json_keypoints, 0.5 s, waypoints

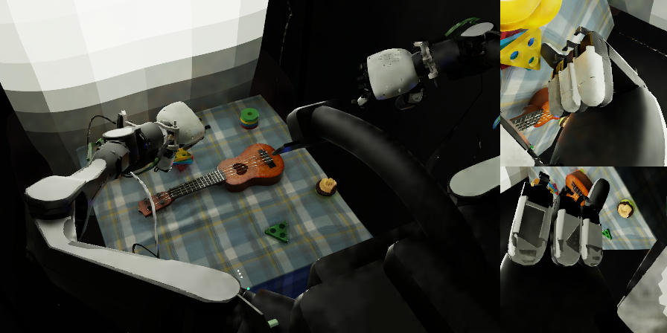R 414 -367 153, 1 0 -100, -45 -90 -1, 58, tips 40 116 72, 44 36 85, 26 79 3, 39 82 -12, 57 74 -22. L 568 58 31, 7 -6 -100, 46 -89 9, 44, tips 23 -106 82, 23 -41 88, 19 -76 14, 35 -75 4, 52 -75 -7. Camera -245 248 857, 62 -29 -73, -42 -91 0
{"right": {"points": [412.7, -367.8, 273.4, 430.9, -332.5, 153.7, 396.1, -402.2, 153.2], "thumb": [39.7, 116.2, 71.7], "index": [44.1, 36.5, 85.5], "middle": [25.9, 79.4, 3.4], "ring": [39.1, 81.9, -12.1], "little": [56.6, 73.6, -21.6]}, "left": {"points": [559.3, 65.1, 150.7, 582.2, 29.6, 33.9, 553.1, 86.2, 28.5], "thumb": [22.6, -106.4, 81.6], "index": [23.1, -40.6, 87.8], "middle": [18.7, -76.0, 14.2], "ring": [35.1, -75.4, 3.6], "little": [51.9, -74.9, -6.9]}}

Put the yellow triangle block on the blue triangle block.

{"right": {"points": [412.6, -367.9, 273.5, 431.6, -331.4, 153.8, 395.5, -403.5, 153.2], "thumb": [39.7, 115.8, 71.7], "index": [44.1, 36.7, 85.4]}, "left": {"points": [559.6, 65.1, 147.7, 583.1, 34.5, 30.5, 556.6, 85.5, 26.0], "thumb": [22.5, -106.9, 81.6], "index": [23.1, -40.5, 87.8]}}
